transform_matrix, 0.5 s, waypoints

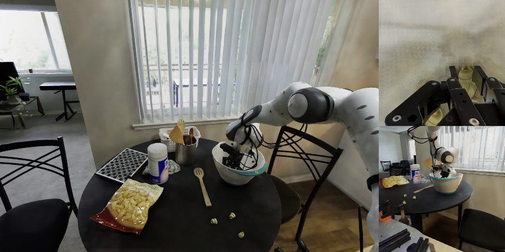R 649 69 38, -8 39 -92, 94 32 6, 27. Camera -89 521 736, 87 -26 -42, -28 -96 2
matrix: -0.321 0.944 -0.077 0.649 0.861 0.325 0.392 0.069 0.395 0.060 -0.917 0.038; gripper: 0.027

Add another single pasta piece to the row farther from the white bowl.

matrix: -0.321 0.945 -0.064 0.652 0.861 0.319 0.395 0.062 0.394 0.072 -0.916 0.021
